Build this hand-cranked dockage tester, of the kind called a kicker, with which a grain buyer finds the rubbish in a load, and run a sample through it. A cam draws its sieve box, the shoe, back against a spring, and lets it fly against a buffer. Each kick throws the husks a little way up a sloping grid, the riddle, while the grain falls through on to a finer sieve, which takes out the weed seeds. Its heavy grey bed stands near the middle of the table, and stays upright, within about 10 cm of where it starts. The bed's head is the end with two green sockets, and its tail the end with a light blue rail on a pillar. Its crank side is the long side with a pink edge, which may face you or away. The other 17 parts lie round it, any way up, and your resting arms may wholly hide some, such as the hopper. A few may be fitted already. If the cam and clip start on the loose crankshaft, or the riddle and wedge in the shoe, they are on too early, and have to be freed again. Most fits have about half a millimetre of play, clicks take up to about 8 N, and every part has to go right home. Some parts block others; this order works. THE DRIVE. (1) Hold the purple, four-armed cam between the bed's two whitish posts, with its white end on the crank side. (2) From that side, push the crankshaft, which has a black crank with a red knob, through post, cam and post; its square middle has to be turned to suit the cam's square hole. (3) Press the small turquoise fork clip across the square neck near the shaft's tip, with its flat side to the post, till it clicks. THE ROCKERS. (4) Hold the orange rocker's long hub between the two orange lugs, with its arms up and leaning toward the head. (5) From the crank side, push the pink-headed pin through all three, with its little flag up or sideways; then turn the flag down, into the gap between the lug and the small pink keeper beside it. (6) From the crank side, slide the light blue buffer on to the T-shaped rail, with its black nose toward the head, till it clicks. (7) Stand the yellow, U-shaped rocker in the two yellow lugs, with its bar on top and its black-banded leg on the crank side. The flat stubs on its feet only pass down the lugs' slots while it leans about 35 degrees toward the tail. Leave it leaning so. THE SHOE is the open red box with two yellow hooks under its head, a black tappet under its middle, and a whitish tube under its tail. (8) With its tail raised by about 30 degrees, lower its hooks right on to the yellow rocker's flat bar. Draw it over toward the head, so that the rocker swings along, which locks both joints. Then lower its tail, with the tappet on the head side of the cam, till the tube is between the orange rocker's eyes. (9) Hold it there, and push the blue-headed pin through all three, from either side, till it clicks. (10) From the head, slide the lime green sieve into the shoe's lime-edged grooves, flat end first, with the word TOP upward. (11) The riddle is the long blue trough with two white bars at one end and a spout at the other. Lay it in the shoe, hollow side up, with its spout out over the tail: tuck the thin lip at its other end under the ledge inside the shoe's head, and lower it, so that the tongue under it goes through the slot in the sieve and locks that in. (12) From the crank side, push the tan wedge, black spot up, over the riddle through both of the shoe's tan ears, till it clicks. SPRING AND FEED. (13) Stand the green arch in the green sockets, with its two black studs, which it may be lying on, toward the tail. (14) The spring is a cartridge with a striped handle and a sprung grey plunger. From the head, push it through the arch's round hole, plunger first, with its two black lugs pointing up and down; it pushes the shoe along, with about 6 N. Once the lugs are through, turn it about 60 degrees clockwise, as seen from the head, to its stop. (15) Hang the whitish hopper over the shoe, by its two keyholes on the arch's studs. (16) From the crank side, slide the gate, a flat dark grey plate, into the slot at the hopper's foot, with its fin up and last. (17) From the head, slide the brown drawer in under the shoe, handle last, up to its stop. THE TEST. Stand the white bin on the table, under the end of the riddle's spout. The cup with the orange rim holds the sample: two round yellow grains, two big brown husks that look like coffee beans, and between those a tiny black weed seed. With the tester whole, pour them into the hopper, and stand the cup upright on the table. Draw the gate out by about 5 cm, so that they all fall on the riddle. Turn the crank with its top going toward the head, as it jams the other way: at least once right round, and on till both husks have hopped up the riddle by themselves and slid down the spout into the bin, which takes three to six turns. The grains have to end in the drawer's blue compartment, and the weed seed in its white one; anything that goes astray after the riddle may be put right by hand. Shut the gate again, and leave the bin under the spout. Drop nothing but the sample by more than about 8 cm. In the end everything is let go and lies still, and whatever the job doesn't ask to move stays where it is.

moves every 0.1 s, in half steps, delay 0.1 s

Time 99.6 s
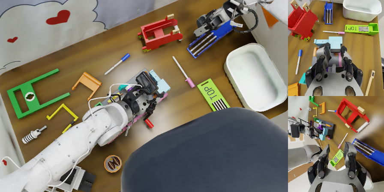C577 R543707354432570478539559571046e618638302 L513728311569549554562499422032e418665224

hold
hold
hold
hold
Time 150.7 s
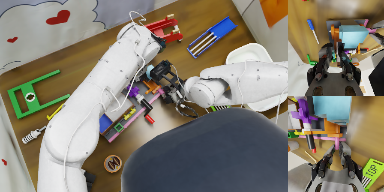C577 R518743308454588512568526569013e617650300 L491730324494600497568502426016e461638262

hold
L500498500
L498496499
L493482497
L487470495
L484464496
L485466494
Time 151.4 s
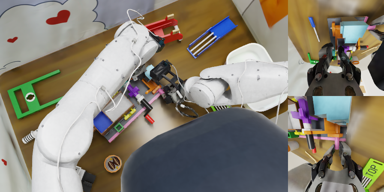C577 R518743308454588512568526569013e617650300 L489726323494600497568502426016e458635261

L466486488500498500500
L448506480
L432516476
L430516475497498501500
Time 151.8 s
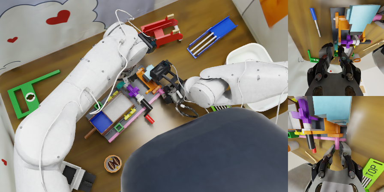C577 R518743308454588512568526569013e617650300 L482724321495600497568501427016e449632260

L434514477
L434512477
L431512473499498502500
L430512475
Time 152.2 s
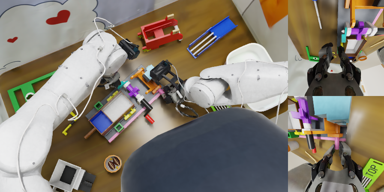C577 R518743308454588512568526569013e617650300 L468727316495600496569501428016e439631256

L432512476500498500500
L430512475500498500500
L431512473497496501500
L433514474
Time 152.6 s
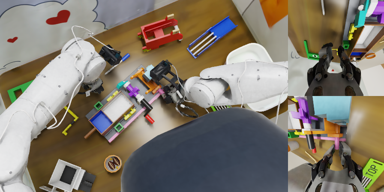C577 R518743308454588512568526569013e617650300 L456729312495600496571501429016e430630252

L430516475
L433518474499498502500
L435524473
L437532474497498501500
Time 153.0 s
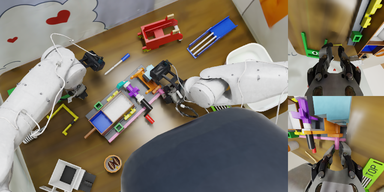C577 R518743308454588512568526569013e617650300 L441732307494600496572501431016e423630246

L438534472
L443534476
L450534479499496502500
L458530482e487524484
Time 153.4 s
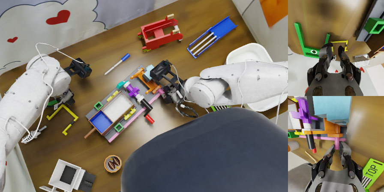C577 R518743308454588512568526569013e617650300 L430738303494600495573501431016e419632242

L465524485e489522485
L478516491
L483512493
L483512493
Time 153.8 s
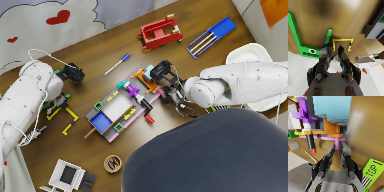C577 R518743308454588512568526569013e617650300 L424742301494600494573501432016e417636240

L483512493
L483510493
L483510493
L484510491
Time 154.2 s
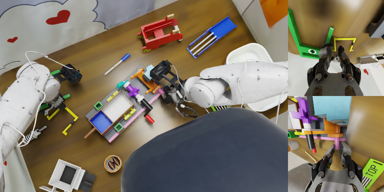C577 R518743308454588512568526569013e617650300 L421744300494600495573501432016e417636240

L486510492
L490508494
L493504495
L497502497
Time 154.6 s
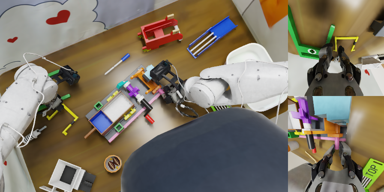C577 R518743308454588512568526569013e617650300 L420745299494600495573501432016e416637239

L497502497
L497502497
L497502497
L497502497
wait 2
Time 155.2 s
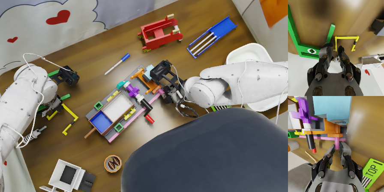C577 R518743308454588512568526569013e616650301 L419745299493600494574501432016e416637239

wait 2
R500500500509500489490
R500500500519500480490
R500500500523498477490
R500500500521498476490
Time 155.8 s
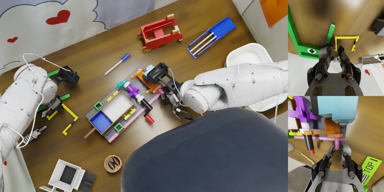C577 R518743308461590518569516570013e613650302 L419746299493600494573501432016e416637239

R500500500521500476490
R499502502519496480490
R499502502509494489490
hold
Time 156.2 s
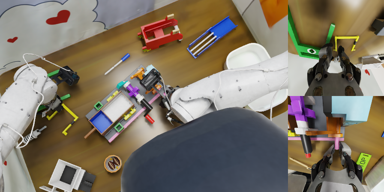C577 R518743308475591532569494572013e603650307 L419746299493600494573501432016e416637239

hold
hold
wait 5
R501500503501500498514
R501500503501500498507
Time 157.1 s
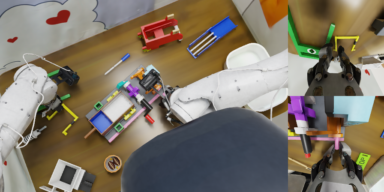C577 R518743308476592532568492573013e602650308 L419746299493600494573501432016e416637239

hold
R504504495
R504504495
R504504495
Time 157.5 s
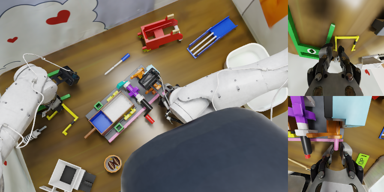C577 R518743309476591533568492573020e602649308 L419746299493600494573501432016e416637239

R502502496
R501502498489500511500
R501502498480500522500
R506500507477504525500
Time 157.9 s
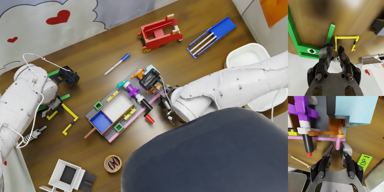C577 R517743308473592529567497574020e603650307 L419746299493600494573501432016e416637239

R504500506477504525500
R505498509477504525500
R506500507477502525500
R506500507477502525500
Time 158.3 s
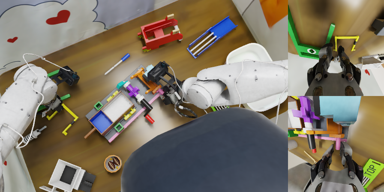C577 R517743307454588510565526571020e616649301 L419746299493600494573501432016e416637239

R506502507477504525500
R506502507477504525500
R506502507477502523500
R506502507477502523500
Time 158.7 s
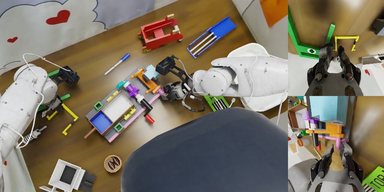C577 R517742307439579497559548565020e621649297 L419746299493600494573501432016e416637239

R504502506477502525500e508520486
R504504506475502524500e503524488
R505504504475502524500
R505506504488502512481
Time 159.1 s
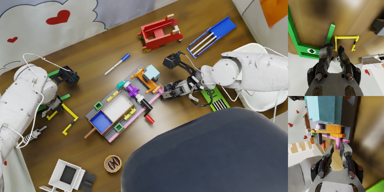C577 R517741307425565484548569554020e623653295 L419746299493600494573501432016e416637239

R505506504497502501481
R499500502500500500488
R499500502500500500488
R499500502500500500488
R499500502512500488490
R498500504523500475490
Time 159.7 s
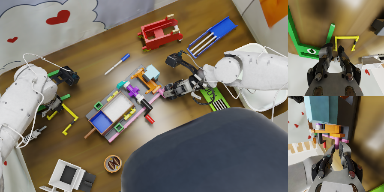C577 R517742308423561481546573550013e622654295 L419746299493600494573501432016e416637239

R498500504529500473490
R498500504528500475490
R498500504528500475490
R498500504529500473490
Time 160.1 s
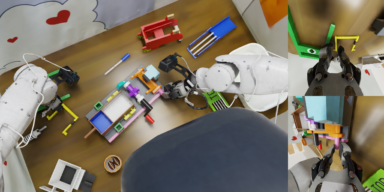C577 R517742308437577494558552562013e622651296 L419746299493600494573501432016e416637239

R498500504529500473490
R500500504529500473490
R500500504527500472490e470514516
R499500502526500474490e462516519
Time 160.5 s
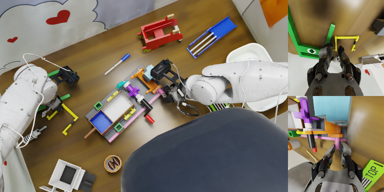C577 R518743308454588511566526570013e617651299 L419746299493600494573501432016e416637239

R499502502526500474490
R501502503527498472490
R501500503517498485514
R501500503506500496507
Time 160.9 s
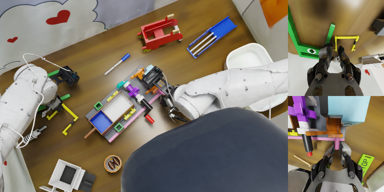C577 R518743308471592527569500573014e608653304 L419746299493600494573501432016e416637239

hold
hold
hold
hold
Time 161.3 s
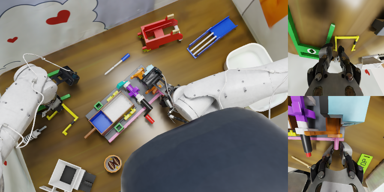C577 R518743309472592529569498572020e608653304 L419746299493600494573501432016e416637239

hold
R498500499488500512500
R498500499477500525500
R506502507474502526500
R507502505474502526500
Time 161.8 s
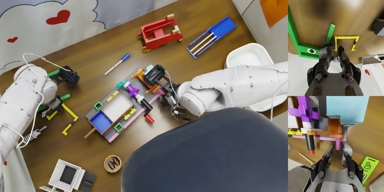C577 R517743308461590518567515573020e614653301 L419746299493600494573501432016e416637239

R507500505474504526500
R508502506474504526500
R506502507476502527500e530508474
R506504507474502526500e523512477
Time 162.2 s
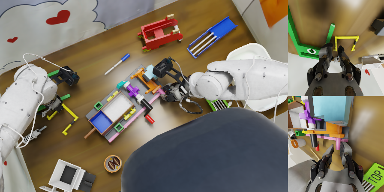C577 R517742307443582501561542567020e621652296 L419746299493600494573501432016e416637239

R507504503472502525500
R507504503474502526500
R507506505486502514481
R505506504497502501481
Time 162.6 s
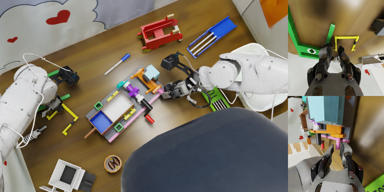C577 R517741307429569487551563558020e624654293 L419746299493600494573501432016e416637239

R500500500500500500488
R500500500500500500488
R502502501500500500488
R499502502512500488490
R499502502523500475490
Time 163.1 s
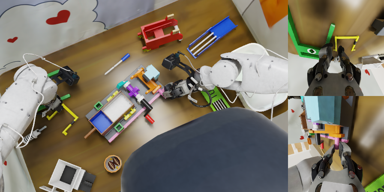C577 R517742308430570488552563557013e624654293 L419746299493600494573501432016e416637239

R499500502527500472490
R501500503527500472490
R501500503529500473490
R502502501528500475490
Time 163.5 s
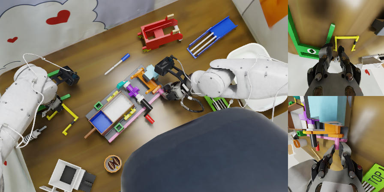C577 R517743308445584502563539567013e621654296 L419746299493600494573501432016e416637239

R502502501526500474490
R501502503527500472490
R502502501527498472490
R502502501527498472490e448516522
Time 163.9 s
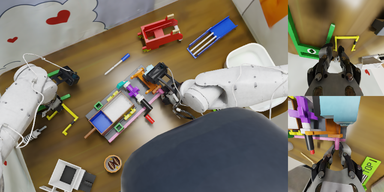C577 R518743308463591520568512572013e615655300 L419746299493600494573501432016e416637239

R502502501516500483490e469514511
hold
hold
hold
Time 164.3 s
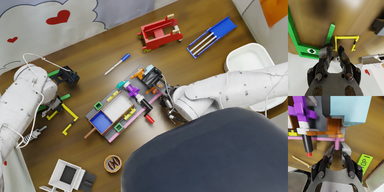C577 R518743308471591529569499573013e609657302 L419746299493600494573501432016e416637239

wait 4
R502502501500500500518
R502502501500500500518
R502502501500500500515
hold
hold
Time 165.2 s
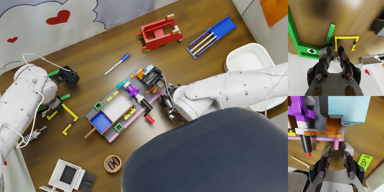C577 R518743309472592529569499573030e610657302 L419746299493600494573501432016e416637239

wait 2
R498502499489500511500
R498504499480500522500
R505504509477504525500
R506502507475504524500
